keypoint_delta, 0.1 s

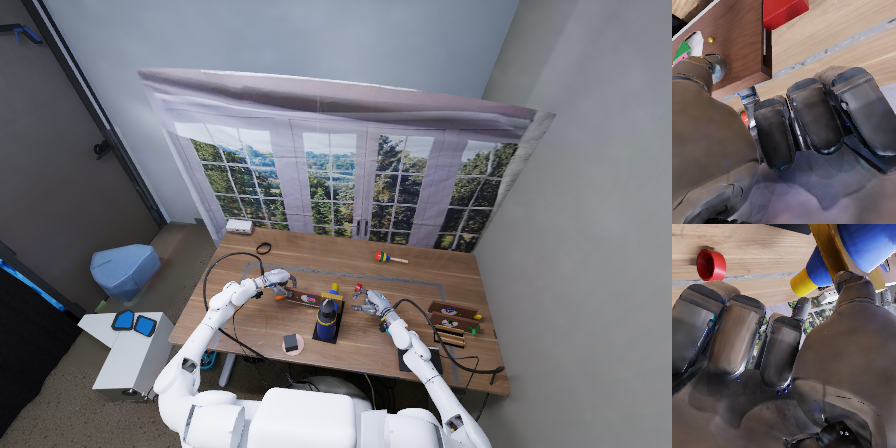R 120 1134 619, -75 64 16, -20 0 -98, 31, tips -45 -148 227, -42 -187 226, -17 -148 123, 4 -150 118, 19 -160 112. L -152 1148 676, 37 93 -5, 20 -2 98, 10, tips -63 150 220, -64 169 221, -34 144 124, -13 145 122, 3 152 113. Camera 1280, 3 72 69, 100 -4 0

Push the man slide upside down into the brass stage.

R500500500501500504500500496t500500500i500501500 L508500498497500491501500510t500500500i500500500
